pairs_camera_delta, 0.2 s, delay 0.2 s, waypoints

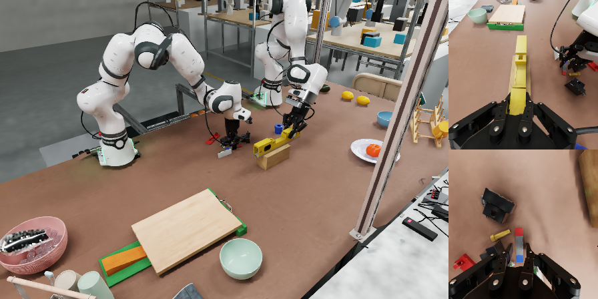R 45 -20 1565, 3 83 55, 38 50 -78, 35. L 309 -73 1453, -43 89 16, -62 -42 66, 33. Camera 857, -1 -84 -55

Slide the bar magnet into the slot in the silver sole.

R: position x=+0 y=+1 z=+2 rotation rx=+0.0 ry=+0.7 rz=+0.1 grip=+1 | L: position x=+0 y=-1 z=-3 rotation rx=+0.3 ry=-0.7 rz=-0.1 grip=-33
